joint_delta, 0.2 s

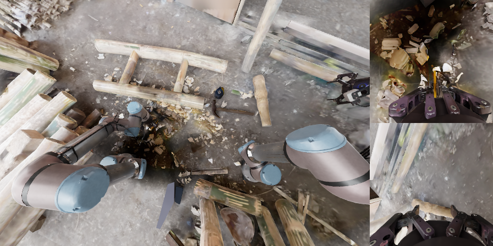R joints 34 -90 91 -94 -70 206, 466 -761 325, 31 17 -94, -94 -12 -33, 88. L joints -94 -88 -142 -44 83 -330, 307 284 6, -8 -12 -99, 54 83 -15, 16. Camera 82 7 969, 25 3 -97, 5 -100 -2

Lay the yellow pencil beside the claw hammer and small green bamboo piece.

L499498500504502499499
